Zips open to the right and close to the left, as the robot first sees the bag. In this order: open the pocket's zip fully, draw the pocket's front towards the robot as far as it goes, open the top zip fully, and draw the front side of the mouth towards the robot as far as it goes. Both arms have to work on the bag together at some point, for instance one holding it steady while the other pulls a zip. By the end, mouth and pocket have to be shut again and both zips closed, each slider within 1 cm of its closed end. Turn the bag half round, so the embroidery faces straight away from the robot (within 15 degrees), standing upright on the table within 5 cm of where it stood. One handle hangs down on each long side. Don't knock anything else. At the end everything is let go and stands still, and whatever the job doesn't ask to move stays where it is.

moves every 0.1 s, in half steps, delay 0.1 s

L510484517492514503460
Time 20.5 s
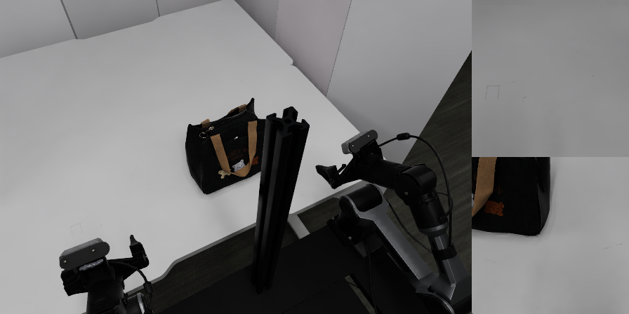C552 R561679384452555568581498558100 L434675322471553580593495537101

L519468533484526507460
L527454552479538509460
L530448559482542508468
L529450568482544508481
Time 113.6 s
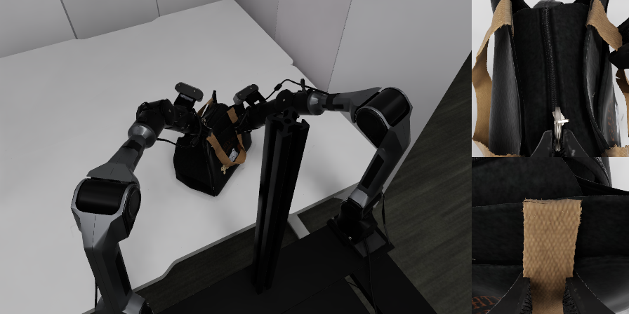C552 R500700431440572534563517576018 L475686419533578553585499448003

R503500503 L502492501
R503500503 L502492501
R504500501 L502492501
L502492501
R503500503 L502492501
R503500503 L502494501
R503500503 L502494501
L502494501
R503500503 L502494501
R503500503 L502494501
R503500503 L502494501
R503500503 L502496501
R503500503 L502496501
R503500503 L502496501
R503500503 L502496501
R503500503
R503500503
R503500503
R503500503
R503500503
R503500503
R503500503
R503500503
R503500503
R503500503
R505500504
R505500504
R505500504
R505500504 L500506506503502499490
R505500504 L498512510
R504500506 L504516521500504500498
R504500506 L510520530
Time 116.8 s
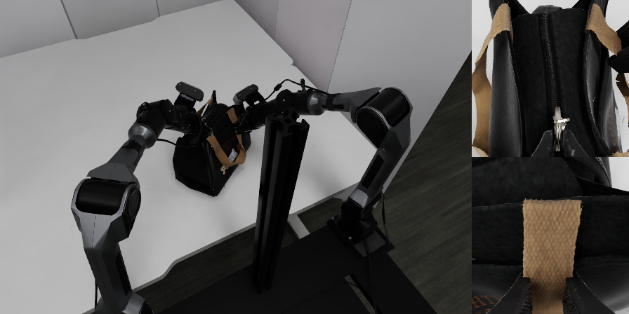C552 R500700431439572533562517576018 L476686420534577554585501447002

R505500504 L518520546498504499499
R505500504 L523520555496506499499
R504500506 L524522559496506500499
R504500506 L523526556494506500499
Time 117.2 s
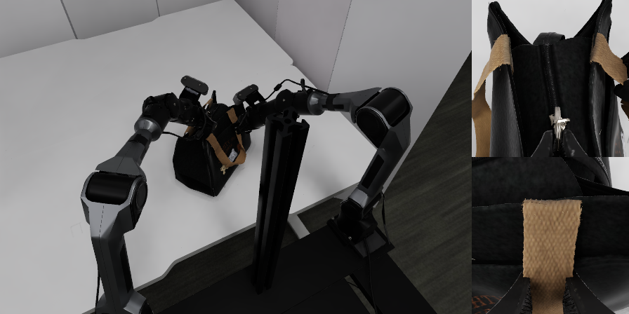C552 R500700431439572533562517576018 L479686427536575555583501444002

R504500506 L515528538494504500499
R504500506 L512530530493502501499
R504500506 L510532530491502501499
R505500504 L510532530491500501499
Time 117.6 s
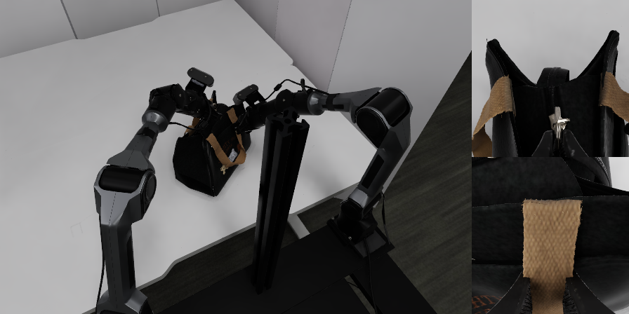C552 R500700431439572533562517576018 L483685435538575555581501442002

R505500504 L506534522490500503499
R504500506 L504534517490498503499
R504500506 L502536516490498503499
R505500504 L502538516490500503499
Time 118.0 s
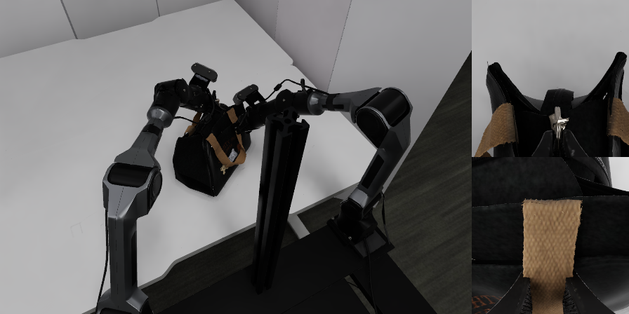C552 R500700431439572533562517576018 L485685439538574555581501442002

R505500504 L501538513490500503499
R504500506 L501540513490500503499
R505500504 L500540511490498503499
R503500503 L499540508491498501499
